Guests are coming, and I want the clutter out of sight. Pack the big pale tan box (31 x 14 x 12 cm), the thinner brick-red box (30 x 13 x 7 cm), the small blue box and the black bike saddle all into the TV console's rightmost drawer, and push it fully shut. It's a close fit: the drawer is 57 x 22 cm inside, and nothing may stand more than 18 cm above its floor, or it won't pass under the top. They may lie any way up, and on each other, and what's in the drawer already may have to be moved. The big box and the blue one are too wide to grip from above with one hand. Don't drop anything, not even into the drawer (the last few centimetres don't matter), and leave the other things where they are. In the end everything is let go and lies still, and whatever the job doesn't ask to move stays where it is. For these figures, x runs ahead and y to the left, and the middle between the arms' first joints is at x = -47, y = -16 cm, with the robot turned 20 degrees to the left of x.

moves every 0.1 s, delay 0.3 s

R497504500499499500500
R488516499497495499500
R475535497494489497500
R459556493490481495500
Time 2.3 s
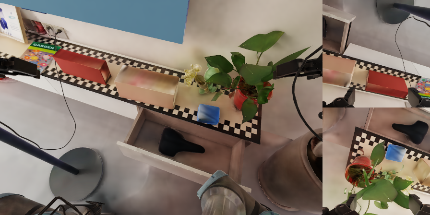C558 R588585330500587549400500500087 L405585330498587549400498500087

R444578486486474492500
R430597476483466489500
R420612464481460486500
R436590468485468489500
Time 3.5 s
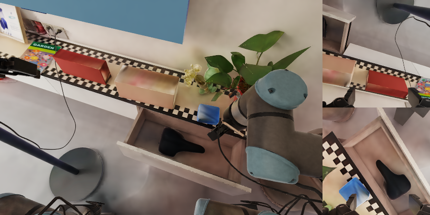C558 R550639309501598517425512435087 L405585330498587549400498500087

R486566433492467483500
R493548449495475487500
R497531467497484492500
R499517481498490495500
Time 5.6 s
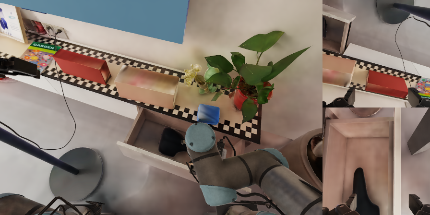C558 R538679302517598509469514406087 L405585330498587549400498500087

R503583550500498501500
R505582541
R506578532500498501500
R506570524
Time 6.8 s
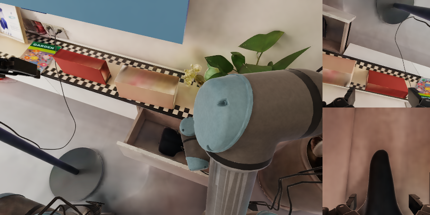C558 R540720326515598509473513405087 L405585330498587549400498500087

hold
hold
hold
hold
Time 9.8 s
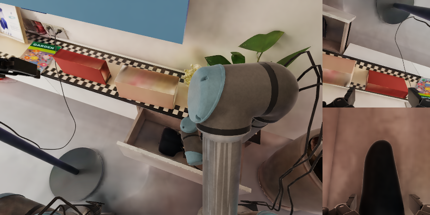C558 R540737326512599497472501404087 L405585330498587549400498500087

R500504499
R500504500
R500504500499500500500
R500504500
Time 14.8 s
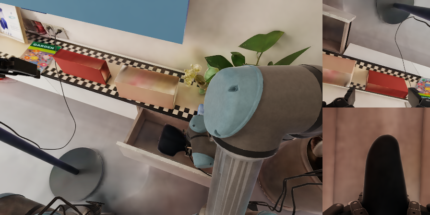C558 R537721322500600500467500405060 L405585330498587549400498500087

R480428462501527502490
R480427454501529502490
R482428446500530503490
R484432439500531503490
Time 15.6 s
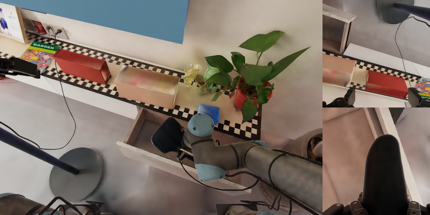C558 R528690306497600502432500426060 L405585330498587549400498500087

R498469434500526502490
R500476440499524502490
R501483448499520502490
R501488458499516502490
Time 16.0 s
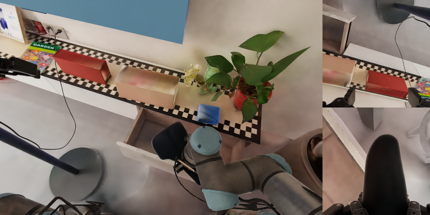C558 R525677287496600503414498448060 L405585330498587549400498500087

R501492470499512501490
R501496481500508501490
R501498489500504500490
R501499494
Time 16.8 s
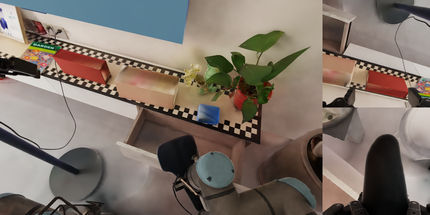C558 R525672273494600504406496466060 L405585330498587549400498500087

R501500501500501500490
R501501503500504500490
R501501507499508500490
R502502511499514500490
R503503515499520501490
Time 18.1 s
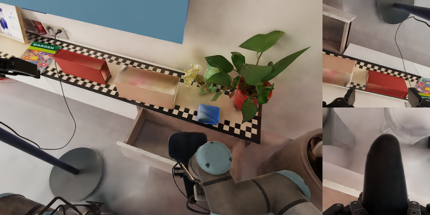C558 R527675280496600503400496505060 L405585330498587549400498500087

R516515538498553500490
R517517538498554500490
R519518537498554500490
R520519536498553500490
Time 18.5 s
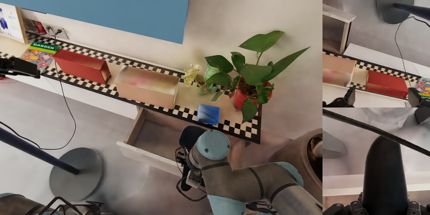C558 R531678290497600502413496548060 L405585330498587549400498500087

R521519535498552500490
R521520533498551500490
R521519531498549499490
R520519529499546499490
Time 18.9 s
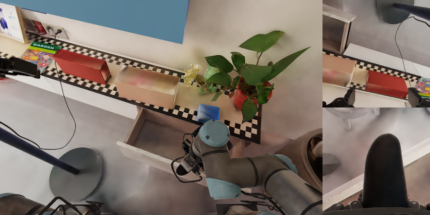C558 R536683298498600502442498582060 L405585330498587549400498500087

R520518526499543499490
R518517523499538499490
R517516520499534500490
R514513517499529500490
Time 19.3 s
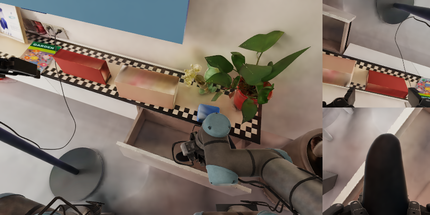C558 R541687305499600501479499598060 L405585330498587549400498500087

R512511513500523500490
R509508510500516500490
R506505507500510500490
R503503504500506500490
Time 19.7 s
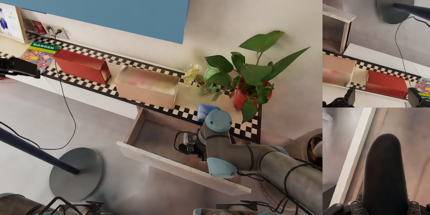C558 R544691309500600500507500600060 L405585330498587549400498500087

R502501503500503500490
R501500502
R501500502
hold
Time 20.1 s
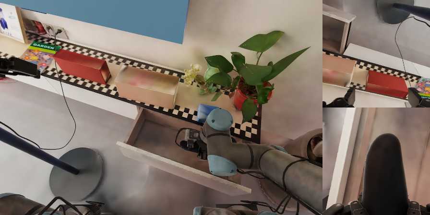C558 R546692310500600500515500599060 L405585330498587549400498500087

hold
hold
hold
hold
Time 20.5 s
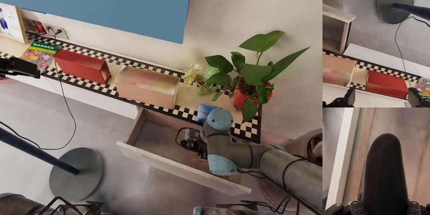C558 R546692311500600500516500599060 L405585330498587549400498500087

hold
R500505500
R500511500
R501516500
R501520499
R502522499
R502524499
R502524498
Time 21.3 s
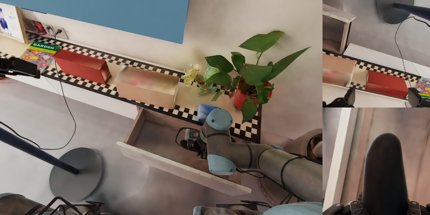C558 R546695311500600500516500599060 L405585330498587549400498500087

R502524498
R502524498
R502524499
R502524499500499500490
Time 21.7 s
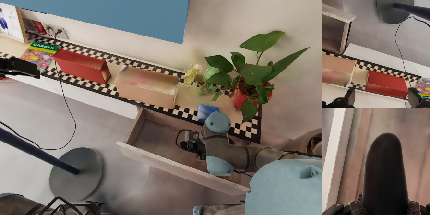C558 R547700311500600500516500599060 L405585330498587549400498500087

R502524499
R502524498500498500490
R503524498500497500490
R503523497500496500490
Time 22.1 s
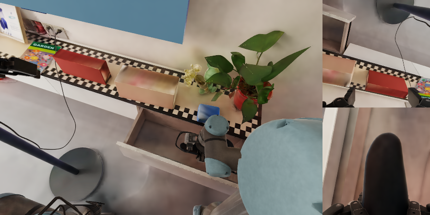C558 R547706312500600500515500599060 L405585330498587549400498500087

R504523497500495500490
R504523497500494500490
R505523496499493500490
R506523496499492500490
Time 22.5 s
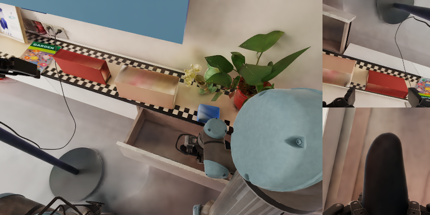C558 R548712311500600500513500599060 L405585330498587549400498500087

R506523495499491500490
R507522495500490500490
R507522495500489500490
R508522495500488500490
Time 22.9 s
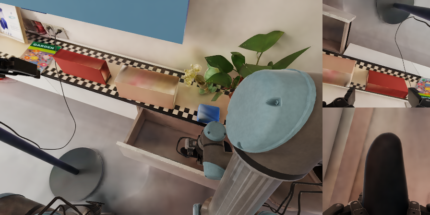C558 R549716311500600500507500600060 L405585330498587549400498500087

R508522494500488500490
R508522494500488500490
R508521494500488500490
R506516495500491500490
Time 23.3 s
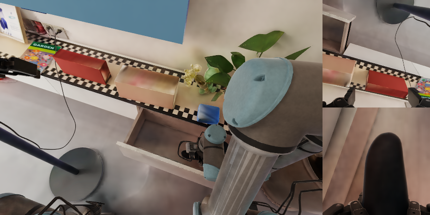C558 R551722310500600500497500600060 L405585330498587549400498500087

R505515496500492500490
R504515496499493500490
R504514496499494500490
R503514497499496500490
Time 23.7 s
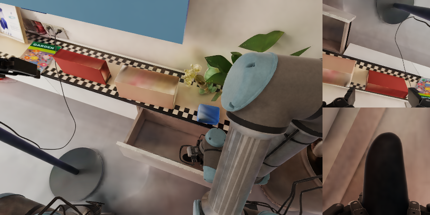C558 R553727309500600500488500599060 L405585330498587549400498500087

R503513498
R502513498
R502512498
R502511498
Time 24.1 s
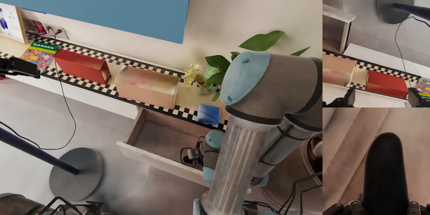C558 R553730308500600500484500599060 L405585330498587549400498500087

R501510499
R501509499
R501508499
R501508499
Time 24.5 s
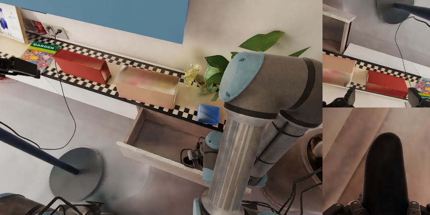C558 R554733308500600500483500599060 L405585330498587549400498500087

R501507499
R501506499
R500505499
R500505499
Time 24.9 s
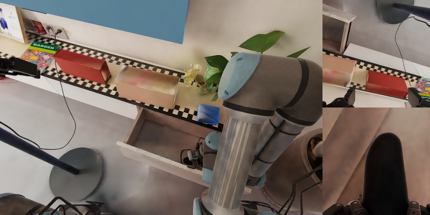C558 R554735308500600500483500599060 L405585330498587549400498500087

R500505499
R500505499
R501505499
R501504499
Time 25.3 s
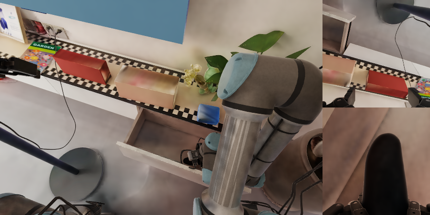C558 R554736308500600500483500599060 L405585330498587549400498500087

R501504499
R501504499
R501504499
R501504499
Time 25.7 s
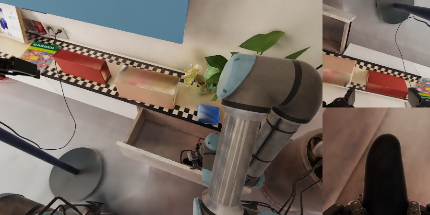C558 R554737308500600500483500599060 L405585330498587549400498500087

R501504499
R500504499
R500503499
R500502498
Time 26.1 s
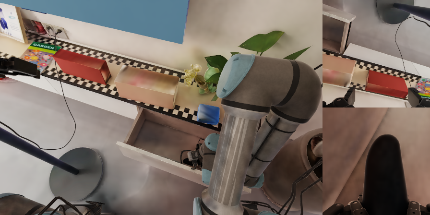C558 R554738308500600500483500599060 L405585330498587549400498500087

R500501498
hold
hold
hold
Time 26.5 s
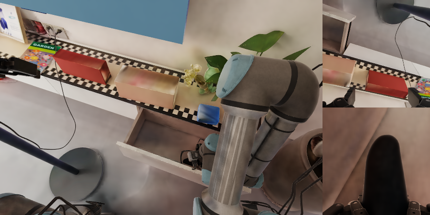C558 R554739308500600500483500599060 L405585330498587549400498500087

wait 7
R500500498500499500520 L500500500500500500460
R500500498500499500520 L500500500500500500460
R500500498500499500520 L500500500500500500460
R500499499500500500520
R501494499500500500519 L500500500500500500460
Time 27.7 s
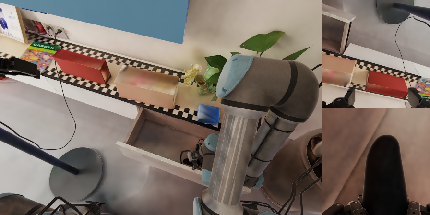C558 R554739308500600500483500598060 L405585330498587549400498500087

R500488499500500500505 L500500500500500500460
R500483499 L500500500500500500460
R500480500 L500500500500500500460
R500483500 L500500500500500500460
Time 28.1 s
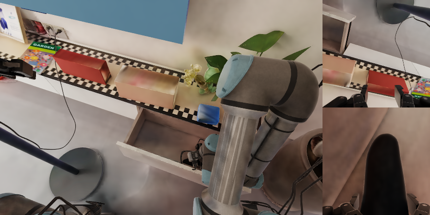C558 R555738308500600500482500598079 L405585330498587549400498500047

R500484500 L500500500500500500466
R500484500 L500500500500500500481
R500485500 L500500500500500500492
R500485500 L500500500500500500493
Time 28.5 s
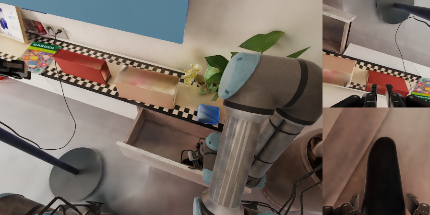C558 R555734308500600500482500598079 L405585330498587549400498500008

R500486500
R500487500
R500488499
R500489499
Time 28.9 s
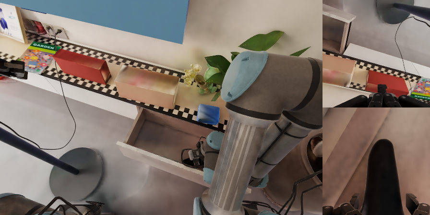C558 R555730308500600500482500598079 L405585330498587549400498500000

R500490499
R500490499
R500491500
R500492500
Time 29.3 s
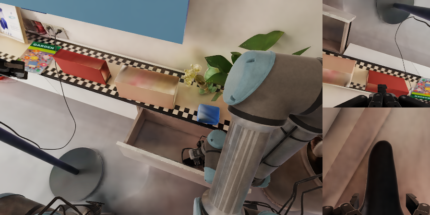C558 R555728308500600500482500598079 L405585330498587549400498500000

R500493500
R500494500
R500495499
R500495499
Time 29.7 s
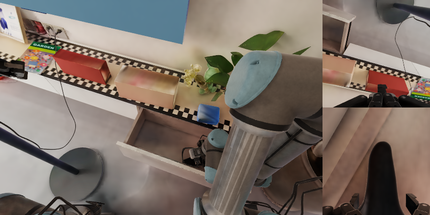C558 R555726308500600500482500598079 L405585330498587549400498500000

R500495499
R500495499
R500495500
R500495500
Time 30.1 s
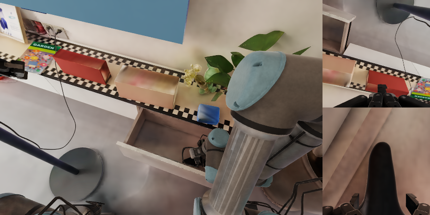C558 R555725308500600500482500598079 L405585330498587549400498500000

R500495500
R500496500
R500496499
R500496499
